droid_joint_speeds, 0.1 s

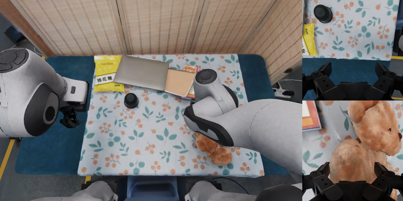R joints 5 -2 -3 -153 -27 142 2, 391 -274 103, -8 -27 -96, -37 -89 28, 85. L joints 1 -40 1 -153 1 113 46, 333 264 309, 0 1 -100, -100 -1 0, 85. Camera 144 -13 896, 36 1 -93, 0 -100 -2

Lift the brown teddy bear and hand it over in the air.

[-0.02, 0.09, -0.02, 0.00, -0.05, 0.09, 0.03, 0.00, 0.00, 0.00, 0.00, 0.00, 0.00, 0.00, 0.00, 0.00]
